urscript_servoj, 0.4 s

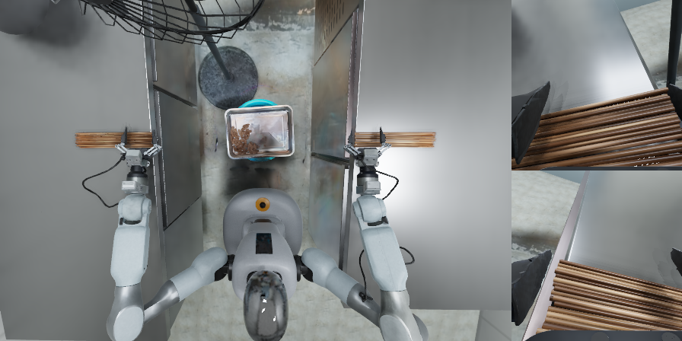R joints -53 -56 18 121 126 5 13, 573 -373 808, 95 -5 -31, 4 -95 30, 92. L joints 48 48 -7 -110 -118 -3 -1, 574 473 806, 95 4 -31, -5 -96 -27, 92. Camera 530 20 1600, -14 2 -99, 0 -100 -2
servoj([-0.9254, -0.9851, 0.3112, 2.1049, 2.2072, 0.0952, 0.2217]) # right
rq_move(0) # right
servoj([0.8400, 0.8317, -0.1187, -1.9226, -2.0527, -0.0570, -0.0147]) # left
rq_move(0) # left

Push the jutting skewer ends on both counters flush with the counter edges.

servoj([-0.7685, -1.0357, 0.3229, 2.2132, 2.2680, 0.0367, 0.2373]) # right
servoj([0.6834, 0.9125, -0.0830, -2.0460, -2.0960, -0.0186, -0.0191]) # left
